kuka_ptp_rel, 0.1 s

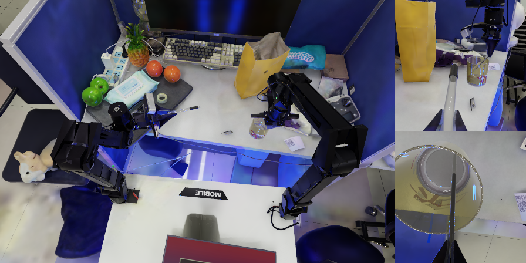R joints 15 95 76 -70 0 9, 288 -231 115, -1 0 -100, 9 -100 0, 2. L joints -2 83 18 67 69 1, 275 136 178, 33 -94 0, -94 -33 1, 8. Camera -176 14 894, 47 3 -88, 9 -100 1

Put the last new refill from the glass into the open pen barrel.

R: PTP_REL {A1 0.37, A2 -2.44, A3 0.98, A4 -3.27, A5 0.04, A6 0.33}
R: GRIP(0.0)
L: GRIP(0.0)
